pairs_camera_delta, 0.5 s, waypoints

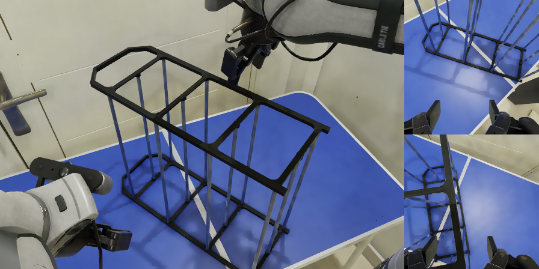R 87 -124 710, -12 51 85, 73 -54 43, 72. L -167 173 621, 26 27 93, 94 17 -31, 70. Camera 888, 0 -68 -73

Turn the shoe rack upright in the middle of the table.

R: position x=-83 y=+4 z=-26 rotation rx=-4.4 ry=+0.4 rz=-3.5 grip=+1 | L: position x=+44 y=-8 z=+32 rotation rx=+4.9 ry=+10.2 rz=+6.9 grip=+1
